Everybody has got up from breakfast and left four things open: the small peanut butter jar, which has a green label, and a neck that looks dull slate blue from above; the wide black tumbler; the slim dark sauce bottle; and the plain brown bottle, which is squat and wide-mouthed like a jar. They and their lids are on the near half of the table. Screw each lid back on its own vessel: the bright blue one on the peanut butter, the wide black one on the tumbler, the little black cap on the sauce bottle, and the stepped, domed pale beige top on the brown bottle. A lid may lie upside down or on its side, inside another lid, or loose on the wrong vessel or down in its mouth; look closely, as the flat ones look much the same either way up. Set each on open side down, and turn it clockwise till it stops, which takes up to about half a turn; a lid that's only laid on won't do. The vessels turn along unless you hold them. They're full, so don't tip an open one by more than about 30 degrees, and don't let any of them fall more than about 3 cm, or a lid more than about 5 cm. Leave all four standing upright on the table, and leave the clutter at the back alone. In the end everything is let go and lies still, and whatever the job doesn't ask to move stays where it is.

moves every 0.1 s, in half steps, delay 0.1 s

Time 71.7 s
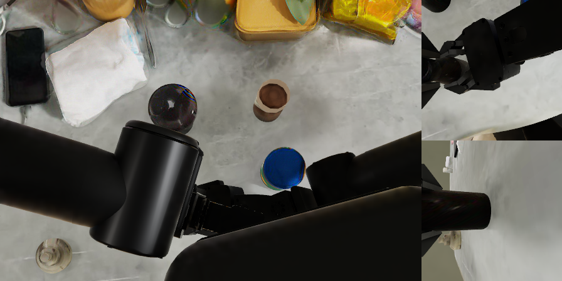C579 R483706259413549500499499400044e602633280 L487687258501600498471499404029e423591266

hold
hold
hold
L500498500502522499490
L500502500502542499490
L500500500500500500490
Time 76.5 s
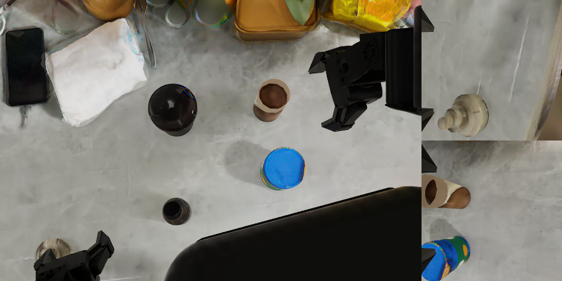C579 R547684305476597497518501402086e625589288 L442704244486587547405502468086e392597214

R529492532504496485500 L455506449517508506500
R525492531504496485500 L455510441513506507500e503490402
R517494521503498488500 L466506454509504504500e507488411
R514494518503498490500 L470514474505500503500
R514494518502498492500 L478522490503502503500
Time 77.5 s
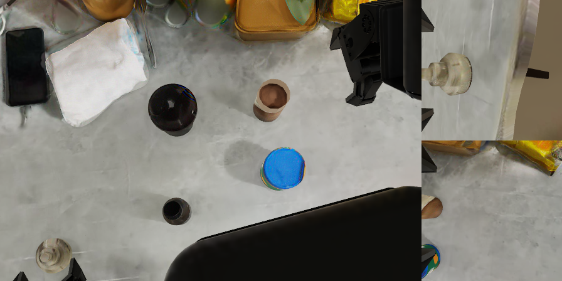C579 R557682315496600499522500402086e620584292 L428710233484577562403500475086e392599195

R506498510 L495512495
R504496507501498496500 L493512496502502501500
R502496507 L495508497
R501498504 L500506494e501502490
L502502494e501498488
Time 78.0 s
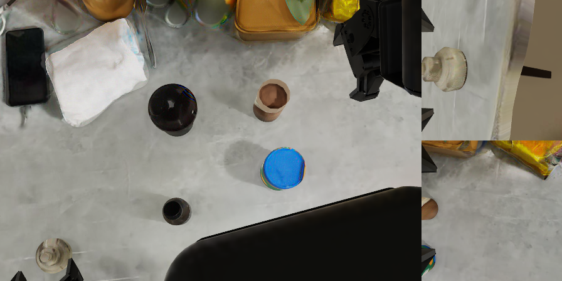C579 R559681317499600500523500403086e619583293 L426712234485576564403500477086e392601197

L498502491
L500502492
L500500494
hold
hold
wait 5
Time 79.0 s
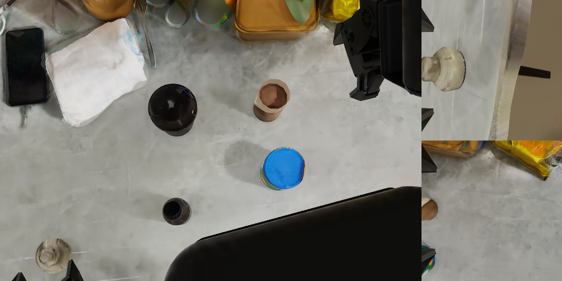C579 R559681317498600500523500403086e619583293 L426712233485576564403500477086e392602196

L499516512
L498530524499498502500
L498534532
L498536531
L498528524
L499518518
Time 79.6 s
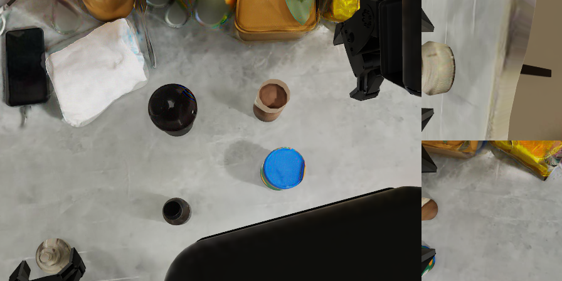C579 R559681317498600500523500403086e619583293 L425720238484576563403499476086e394607203

L500508508500500500460
L499502504500500500460
L499500502500500500460
L499500502500500500460
L499500502500500500460
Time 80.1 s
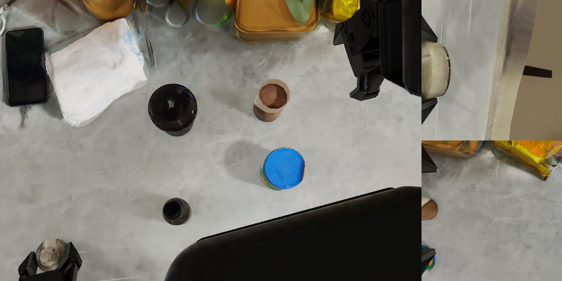C579 R559681317498600500523500403086e619583293 L425721240484576563403500476066e394608204

L499500504500500500460
L501466504
L503432505
L512412516502504501490
L525404531504510501490
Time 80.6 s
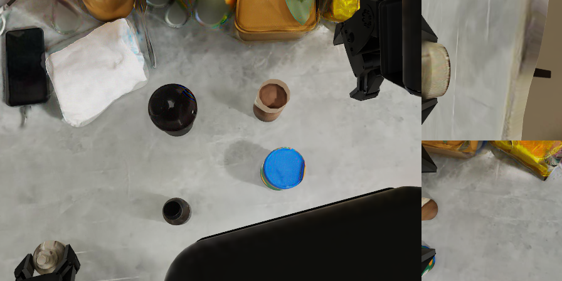C579 R559681317498600500523500403086e619583293 L427713239486577562402499479066e393601197

L536398546504514499490
L544396553506514500490
L548396560508516500490e518460445
L558406554504520499490e506470483
L560434540500520500490
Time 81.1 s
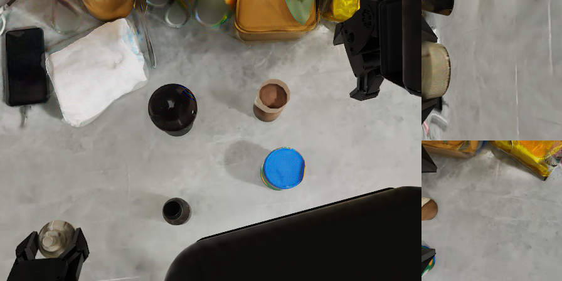C579 R559681317498600500523500403086e619583293 L439689249496576565400499495066e396587173

L556454537500516500490
L556462539502516499490
L539470533504512499490
L539478533502512501490
L552480538500514500490
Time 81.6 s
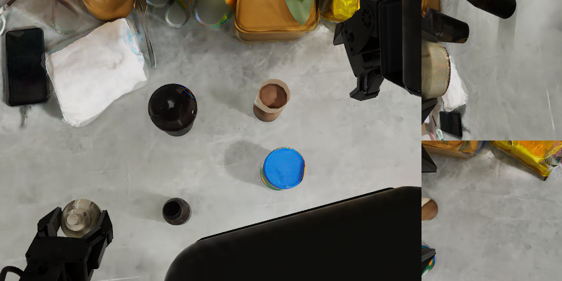C579 R559681317498600500523500403086e619583293 L451680257504577564400499507066e394587178

L564474548504518499490
L545482532504514499490
L546488530502512499490
L555492537500514500490
L562490547502518501490
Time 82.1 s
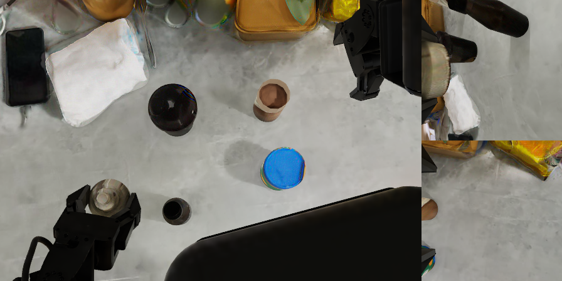C579 R559681317498600500523500403086e619583293 L464676265512577563402500518066e391592195

L541492533502512501490
L543494532502512499490e508522558
L552500538502514501490e512528573
L564500541500516500490
L545500526500510500490
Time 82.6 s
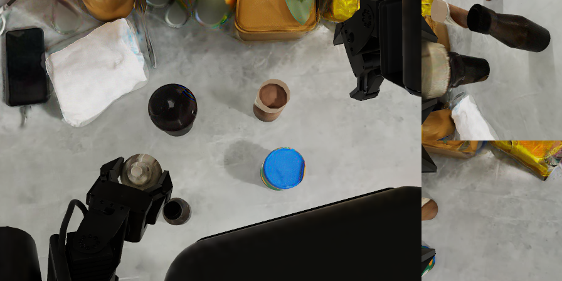C579 R559681317498600500523500403086e619583293 L477675274519577561405500530066e392598215

L543496532502510499490
L555500537500514500490
L562496547502516501490
L543496534504510499490
L541498531504510499490
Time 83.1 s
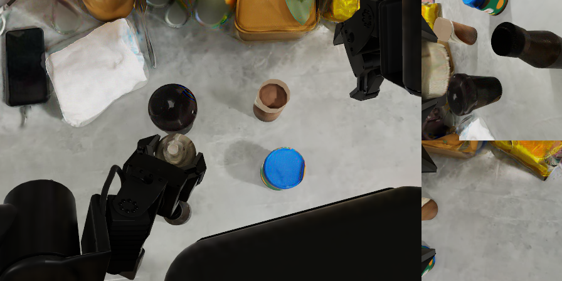C579 R559681317498600500523500403086e619583293 L489675283526577559408500540066e398601233

L553502536500514500490
L563498543500516500490
L543494534502510501490e529512540
L543498532502512501490e528514534
L555504535500514500490
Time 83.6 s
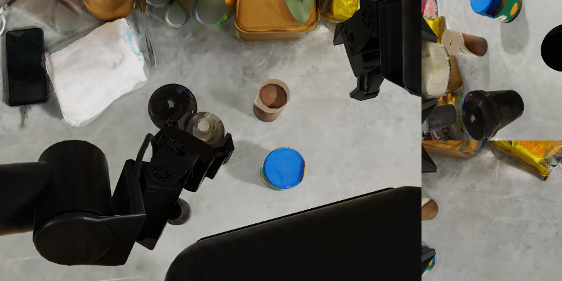C579 R559681317498600500523500403086e619583293 L501676291532576556413499550066e406603245

L564502541501516498490
L542500528501512498490
L541500531502512501490
L553506536502518501490
L563504545502520501490
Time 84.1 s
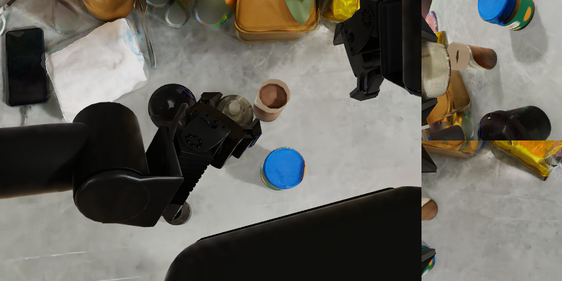C579 R559681317498600500523500403086e619583293 L514677299539576551420500560066e415604256

L540502531502512501490
L541504531502512501490
L551512534500518500490
L552512538502520501490
L538508530502514501490
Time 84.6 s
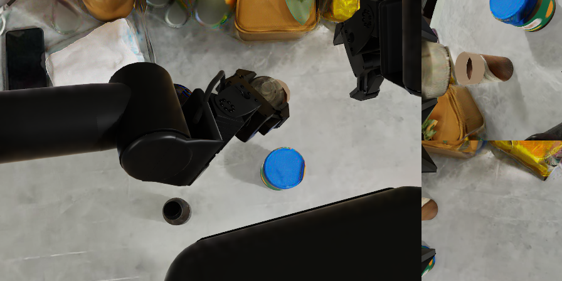C579 R559681317498600500523500403086e619583293 L526680307547576544431501572066e426603264

L524518519502508501490
L514526510
L510528503498504499490
L510524503
L507520504500502500490e509520498
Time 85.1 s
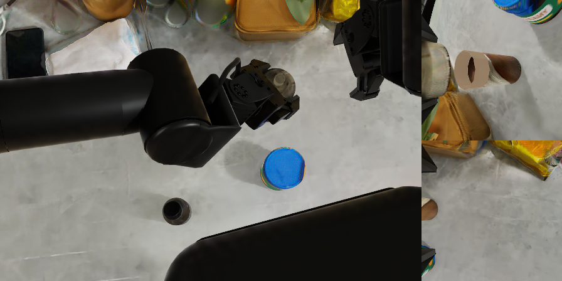C579 R559681317498600500523500403086e619583293 L531684311550576542436500576066e432605268

L508518502e509520496
L508514500
L508512502500502500490
L508514502
L506512500
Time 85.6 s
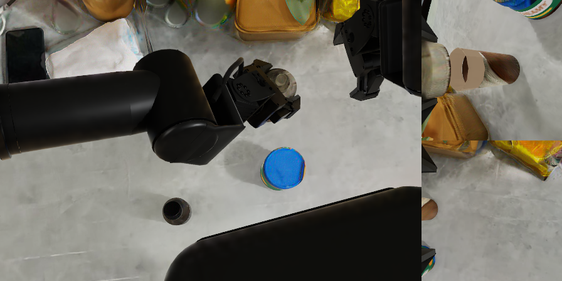C579 R559681317498600500523500403086e619583293 L532688312550576541437500577066e433607267

L503506497
hold
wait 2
L502506499
L501512498
L499514498
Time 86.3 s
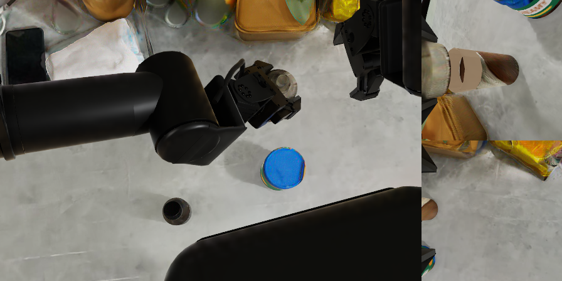C579 R559681317498600500523500403086e619583293 L533690312550576541437500577066e434608267

L501514498
L501514498
L501514498
L501514498
L502514501
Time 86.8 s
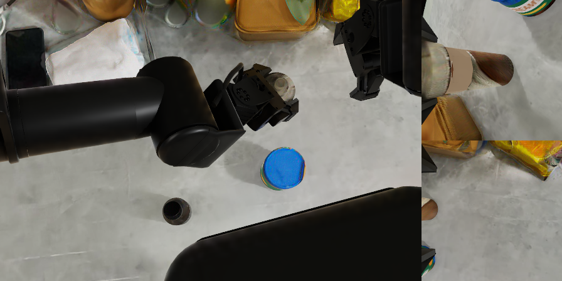C579 R559681317498600500523500403086e619583293 L533693312550576541437500577066e435610267

L502512499
L502512499
L500514500
L500514500e502518492
L501514498e502520492
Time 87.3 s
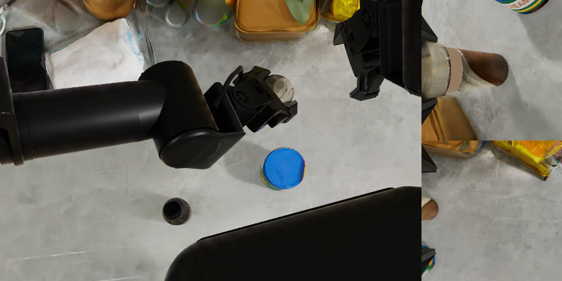C579 R559681317498600500523500403086e619583293 L533696312550576541437499578066e435612267

L502514499
L500512500
L500512500
L500516500
L499518498
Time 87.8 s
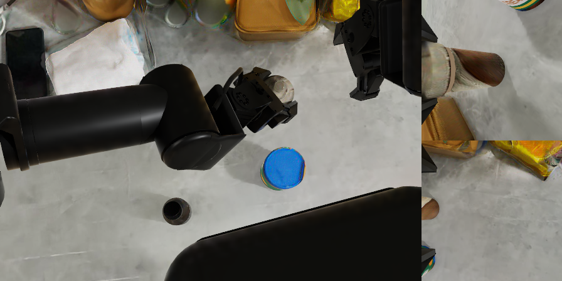C579 R559681317498600500523500403086e619583293 L533698312551575542437500577066e436615266

L500500500500500500490
L500500500
hold
hold
L499502498500500500522
L499500498500500500522
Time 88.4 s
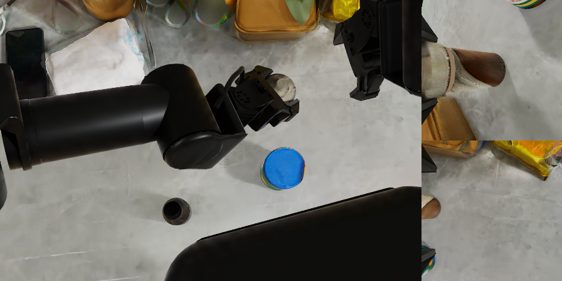C579 R559681317498600500523500403086e619583293 L534698313551575542437500577066e436615265

R472494495 L485480488500500500519
R443490489 L473462478500500500506
R426488489 L464462478503500497500
R429488488501498498500 L459472475506502493500
R429488488 L459504475508502492500
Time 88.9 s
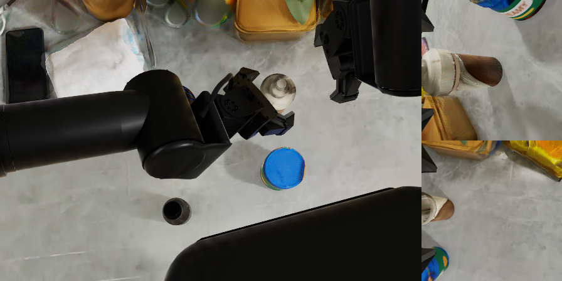C579 R549679315499600500523500403086e611584298 L529693308553574542437500578087e429613263

R427490487 L463530476509504490500
R443504489 L477554477505504489492
R461514492e459500514 L487560486504502491492
R475516492e466492510 L493554494504502493494
R485506500 L495534495
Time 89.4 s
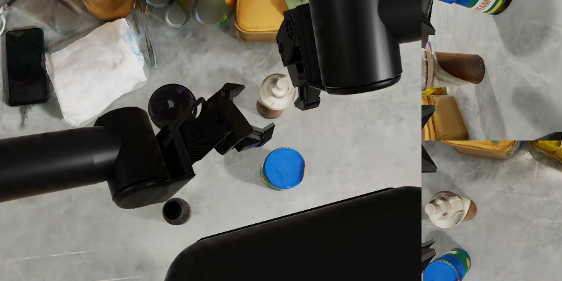C579 R535679313499600500523500403086e598587303 L523701305560565546440499580080e422617255

R488510499 L502526501501500496500e507524487
R490514497 L511520507e512524493
R491516496 L511520505
R491512496e484490504 L513514505
R492510498e484484504 L511510507502500499500
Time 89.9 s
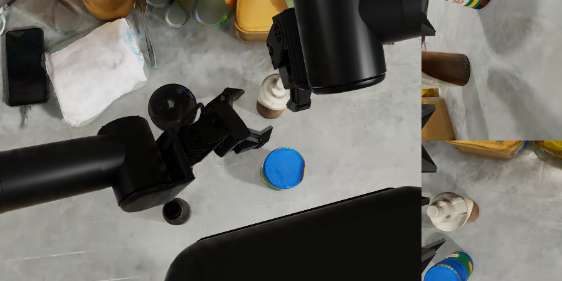C579 R532682312499600500523500403086e594588304 L524708305562564546440500580079e424622253

R495506503 L509508506
R496506501 L507508504
R495508497 L507508504501500496500
R495508497 L507508504
R497506497e489490503 L505506503
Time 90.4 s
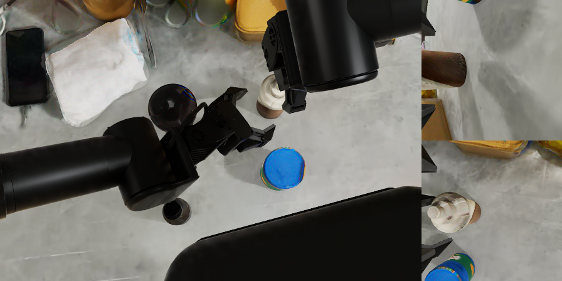C579 R531684313500600500523500403086e592586304 L525710306563563546440500580079e427625253

R499504498e491488502 L506500502
R499500504 L504498501
R498500501
hold
hold
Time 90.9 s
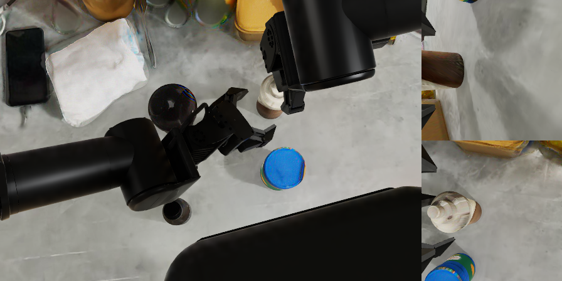C579 R531685312500600500523500403086e591586305 L526711306563563546440500580079e428626253

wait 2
R502518499 L508508508
R504536499 L517516515502502501500
R505544497 L523520516
R503542497 L522520512
R503530497 L514512508
R503524497 L509508504
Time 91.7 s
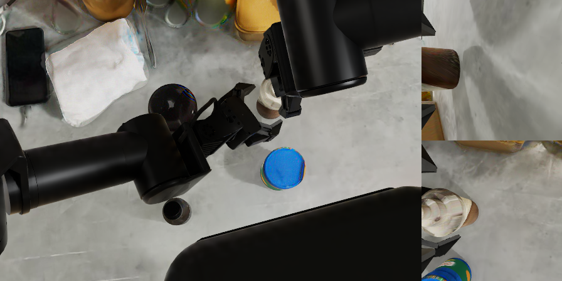C579 R531692312499600500524500403086e590590305 L530715310563562546441499581079e433628255

R500522500 L509508506
R501520498 L509508506
R501516498 L507506504
R501514498 L505506503
R500510500 L504504501
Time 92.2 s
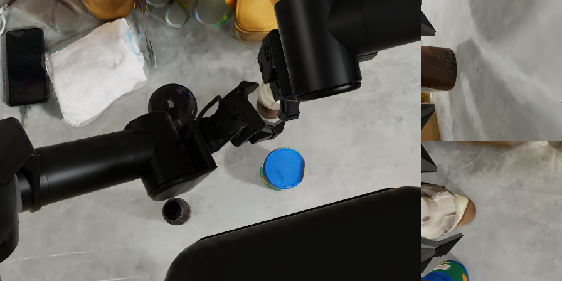C579 R531697312500600500523500403086e589592304 L532716311563562546441499581079e435629255

R500510500 L503504503
R500512500 L505504503
R501514498 L505506503
R501510498 L504504501
R501504498500502500460 L502502501500500500460
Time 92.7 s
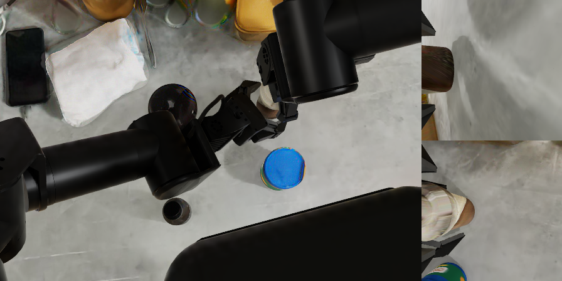C579 R531699312500600500523500403086e588594304 L533718312563562546441499581079e437630255

R500502500500502500460 L500500500500500500460e498508493
R502502501500500500460 L500500500500500500460e498506493
R502500501500500500460 L498500499500498500460
R502500501500500500460 L498500499500500500460
R502500501500500500460 L499500498500500500460
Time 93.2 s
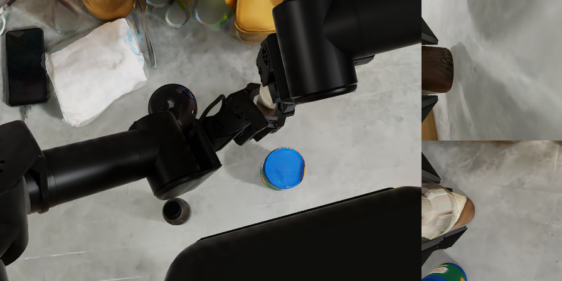C579 R531700312499600500523500403065e588595304 L533718312563562547441499581061e437631255

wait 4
R502500501500524500490
R502502501500548500490
R500508500500556500490
R498510499498558499490
R498510499498558499490e503532490
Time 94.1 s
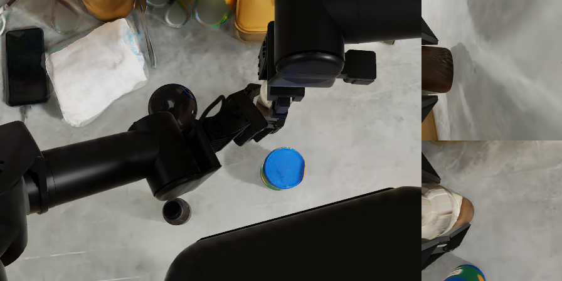C579 R531700312500600501490501400065e590602302 L533718312563562547441499581061e437631254

R500510500500556500490e508518492
R502508501500556500490
R502508501498558501490
R502508501498556501490
R502508499500556500490
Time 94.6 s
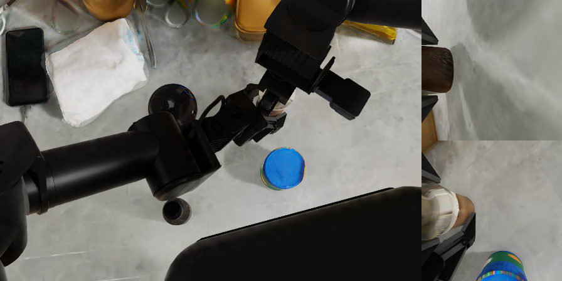C579 R531700312500600500442500419065e593608299 L533718312563562547441499581061e437631254

R502508499500556500490
R502508499498556499490
R501510496498556499490
R501508496500554500490
R501508496500556500490
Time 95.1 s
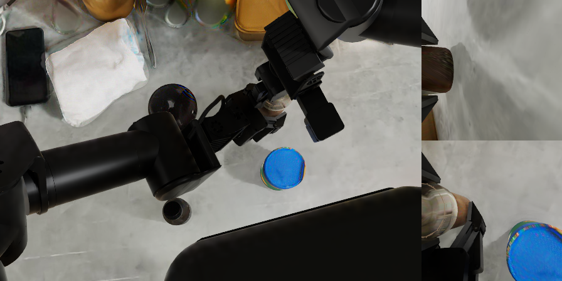C579 R531701313500600500409500459065e601613295 L533718312563562547441499581061e437631254

R501504496500556500490
R502504494499556502490
R500504494498556501490
R500504494498556499490
R500504494498556499490e512536470
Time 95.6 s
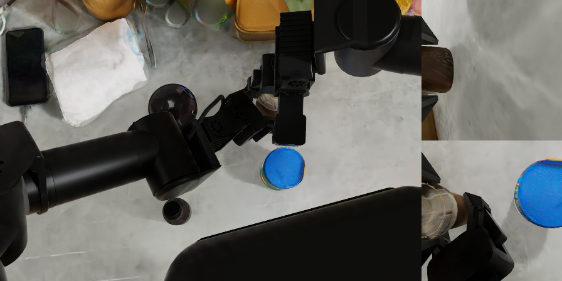C579 R532702313500600501401500510065e608618289 L533718312563562547441499581061e437631254

R500506494499556502490e508538469
R498506493499556502490
R500508494498554501490
R498506493498554501490
R497506495498572501490e486540476
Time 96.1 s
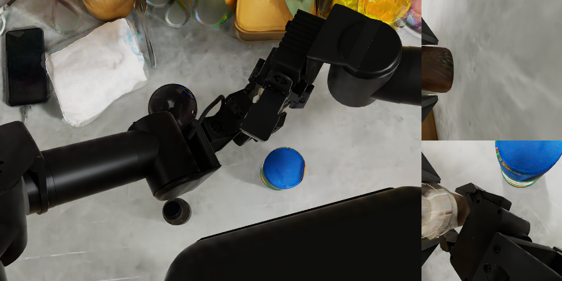C579 R532701312501600500416500554065e609625283 L533718312563562547441499581061e437631254

R495506495499566502490
R500500500500500500490
R500500500500500500490
R502498501500516500490
R499498498500508500490
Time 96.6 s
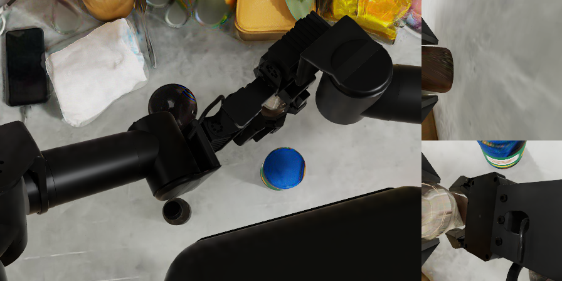C579 R532701312501600500434500575065e608629281 L533718312563562547441499581061e437631254

hold
hold
hold
R498498501499522502490
R498502501499542502490
R496506501500546500490
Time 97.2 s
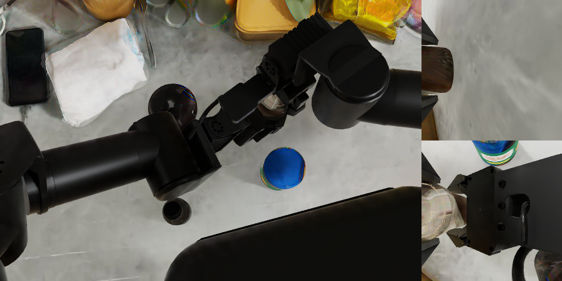C579 R533701312501600500445501584065e607631280 L533718312563562547441499581061e437631254

R500500500500500500490
R500500500500500500490 L502500501500500500460
R502500501500512500490 L502500499500500500460
L500500500500500500460
hold
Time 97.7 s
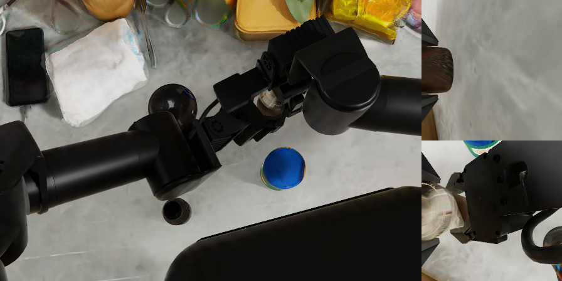C579 R533702312501600500457500590065e604633279 L533718312563562547441499581059e437631254

hold
R498500499500516500490
R498504499500532500490
R500500500500500500490
R500500500500500500490 L500500500500500500460
R502498499500508500490 L500500500500500500460
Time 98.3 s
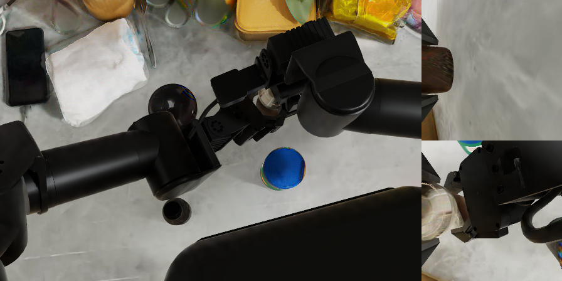C579 R532701312501600500465500594065e603634279 L533718312563562547441499581059e437631254

L500500500500500500460
hold
hold
R500498500500500500523 L498500499500500500527
R500496500500500500523 L498500499500500500527
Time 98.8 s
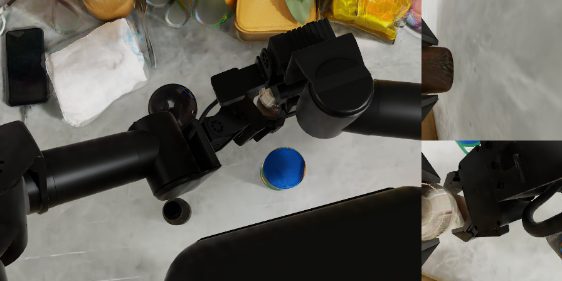C579 R533701312501600500467500594066e603634279 L533718312563562547441499581060e437631254

R500466500500488500519 L486486490500500500523
R499440502500476500506 L474474481500500500507
R500456506502484501500 L478482490
R501456504502486501500e515458529 L478480490
R501440498500476500500e520446534 L473470483
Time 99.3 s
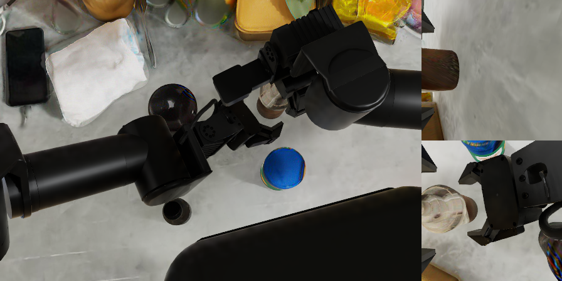C579 R532693311500600499457501590087e606629282 L530714309563562547441499581085e432629253

R501452511504484499500 L478480490
R514452508502486499500 L479474493
R528434503498482499500 L477462484
R555422518502488501500e561432505 L474446487
R578426526e572426492 L478436490
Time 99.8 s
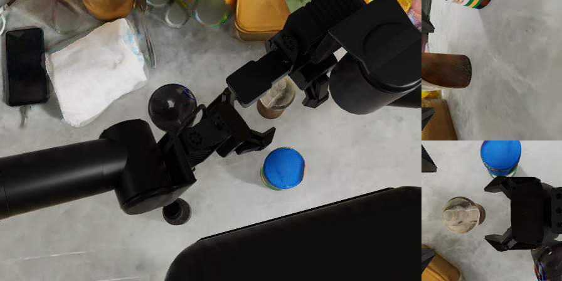C579 R537678312501600499443501582087e612619286 L524706305563562546441500581085e424624252

R553456520 L488456499
R516486510 L495482505
hold
hold
hold
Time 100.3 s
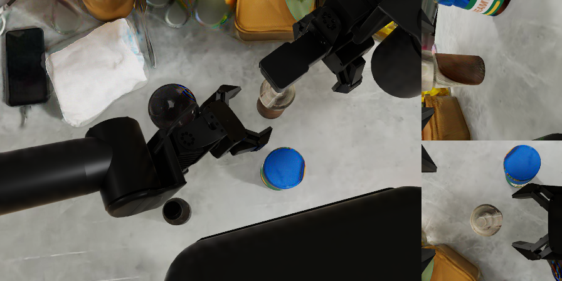C579 R545670315501600500442500582087e621611285 L522700304563562547441499581085e419620251

hold
hold
hold
hold
hold
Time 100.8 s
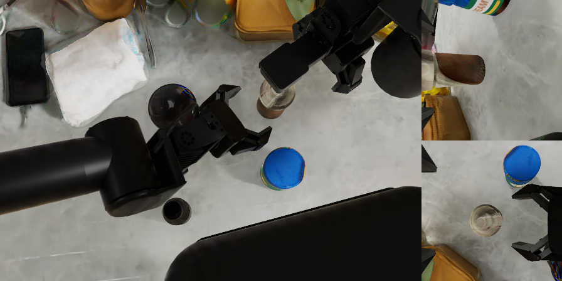C579 R545671315501600500442500582087e621611285 L522699304563562547441499581085e419620251

hold
hold
hold
hold
hold
